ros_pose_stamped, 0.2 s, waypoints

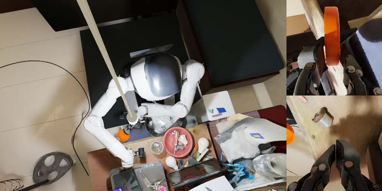R 442 -300 85, -3 -3 -100, 99 -10 -2, 0. L 261 -286 26, 54 -72 -44, -27 35 -90, 20. Camera 379 -169 1550, -25 5 -97, 21 98 0
right_pose: {position: {x: 0.4425, y: -0.2999, z: 0.0846}, orientation: {x: 0.741, y: 0.671, z: -0.020, w: 0.004}}
right_gripper: {position: 0.0000}
left_pose: {position: {x: 0.2613, y: -0.2858, z: 0.0264}, orientation: {x: -0.271, y: 0.803, z: -0.503, w: 0.169}}
left_gripper: {position: 0.0196}

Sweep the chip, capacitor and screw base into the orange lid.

right_pose: {position: {x: 0.4428, y: -0.3015, z: 0.0857}, orientation: {x: 0.743, y: 0.669, z: -0.020, w: 0.004}}
left_pose: {position: {x: 0.2581, y: -0.2906, z: 0.0005}, orientation: {x: -0.283, y: 0.796, z: -0.505, w: 0.180}}
left_gripper: {position: 0.0028}
